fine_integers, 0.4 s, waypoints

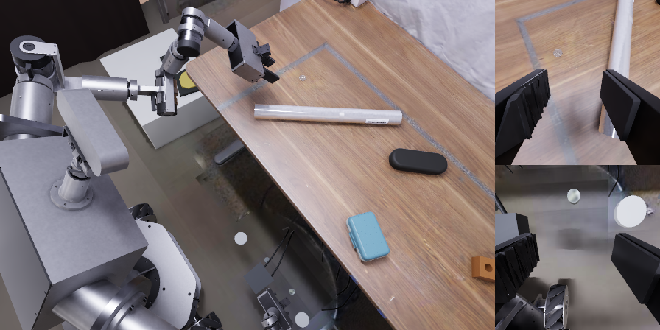R 481 -411 -457, 23 0 -97, -3 -100 0, 72. L 807 139 127, 60 -27 -75, -42 -91 0, 50. Base. Camera 396 -326 890, 22 31 -92, 82 -58 0
48146,-41122,-45686,-31189,443,-3677,7185,80711,13901,12731,27455,-6086,10274,4963,0,0,0

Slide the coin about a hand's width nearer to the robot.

48146,-41123,-45686,-31185,452,-3698,7185,93820,13174,3704,27563,-5945,10122,4801,-6,0,0
